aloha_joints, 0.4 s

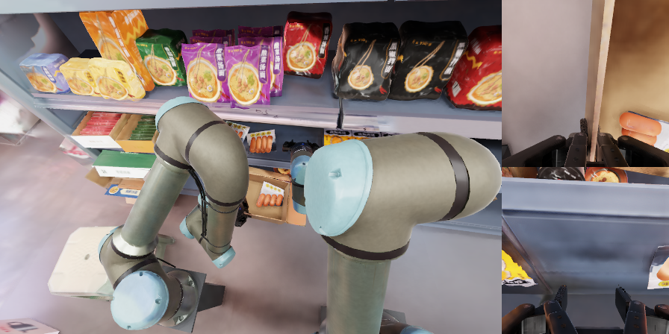R joints 105 -53 121 -213 -102 8, 626 -57 74, 81 1 -58, -2 100 -1, 60. L joints 52 -38 148 -220 -100 53, 350 141 -148, 15 -33 -93, 99 -1 17, 7. Camera 71 0 761, 51 16 -85, 17 -98 -9
[0.903, -0.664, 2.587, -3.833, -1.750, 0.928, 0.08, 1.827, -0.923, 2.117, -3.710, -1.777, 0.147, 0.68]

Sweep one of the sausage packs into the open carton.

[1.175, -0.570, 2.550, -4.070, -1.939, 1.184, 0.00, 1.827, -0.924, 2.117, -3.710, -1.777, 0.147, 0.68]
